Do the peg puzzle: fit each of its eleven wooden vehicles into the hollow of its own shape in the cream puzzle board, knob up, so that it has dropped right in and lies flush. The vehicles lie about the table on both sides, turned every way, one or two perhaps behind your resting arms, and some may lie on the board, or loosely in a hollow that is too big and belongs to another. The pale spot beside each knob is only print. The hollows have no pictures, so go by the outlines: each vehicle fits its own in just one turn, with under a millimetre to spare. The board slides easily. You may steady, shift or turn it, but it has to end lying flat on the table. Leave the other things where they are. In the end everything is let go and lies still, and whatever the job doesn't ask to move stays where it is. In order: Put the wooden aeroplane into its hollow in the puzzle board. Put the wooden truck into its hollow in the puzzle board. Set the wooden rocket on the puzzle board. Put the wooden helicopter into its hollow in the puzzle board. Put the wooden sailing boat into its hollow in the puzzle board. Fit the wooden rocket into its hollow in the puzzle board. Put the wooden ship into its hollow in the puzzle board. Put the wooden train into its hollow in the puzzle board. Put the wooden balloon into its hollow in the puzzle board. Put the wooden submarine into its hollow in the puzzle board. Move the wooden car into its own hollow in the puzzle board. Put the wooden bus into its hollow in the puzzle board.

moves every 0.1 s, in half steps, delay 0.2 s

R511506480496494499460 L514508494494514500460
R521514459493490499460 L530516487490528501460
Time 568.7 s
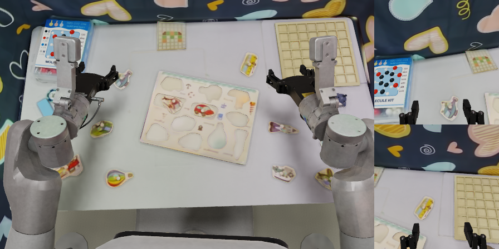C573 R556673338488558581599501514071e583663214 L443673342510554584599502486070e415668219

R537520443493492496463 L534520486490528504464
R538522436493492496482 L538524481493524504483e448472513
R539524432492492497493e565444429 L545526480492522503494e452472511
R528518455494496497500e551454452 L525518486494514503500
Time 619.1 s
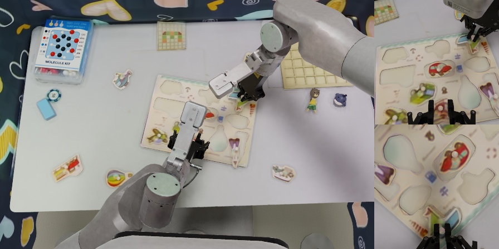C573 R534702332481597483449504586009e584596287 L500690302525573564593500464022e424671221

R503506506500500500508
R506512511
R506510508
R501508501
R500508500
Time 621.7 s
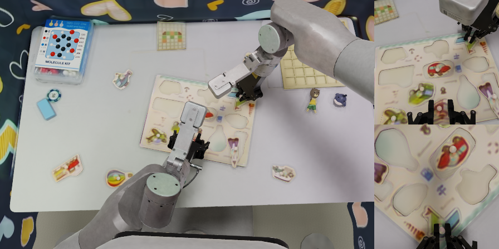C573 R533706334480597484448504586011e581599288 L500690302525573564593500464022e424671221

hold
hold
hold
hold
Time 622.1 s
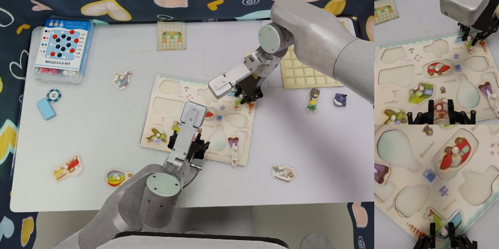C573 R533707333480596483448505585020e581599288 L500690302525573564593500464022e424671221

R500486500
R500470500
R500456489496500510500
R500450480492502520500
R506454460492502520500
R507460445494502517500
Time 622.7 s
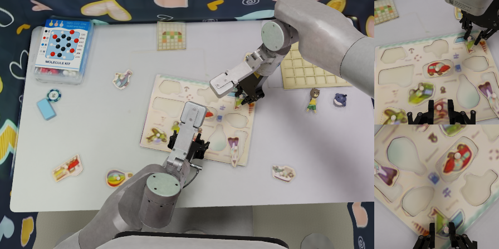C573 R533702331477595480448505585022e585597287 L500690302525573564593500464022e424671221

R503464441494500517500
R503474438494502517500
R501484434494502517500
R503490432493502516500
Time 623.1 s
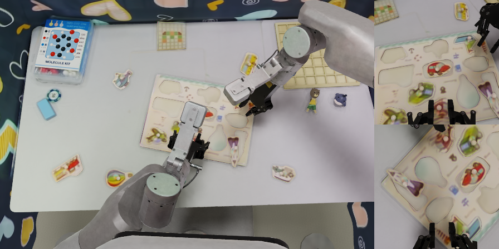C573 R534695320466591476448503585022e595594281 L500690302525573564593500464022e424671221

R501500439493500513500
R498506451493500513500
R497508458494500511500
R498508467496502510500
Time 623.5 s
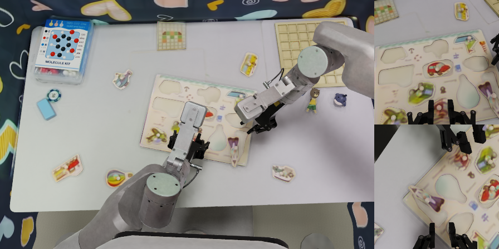C573 R534694307457586472448502585022e604593275 L500690302525573564593500464022e424671221

R498506473496502507500
R497508480496500507500
R496508484496500507500
R496508487496502507500
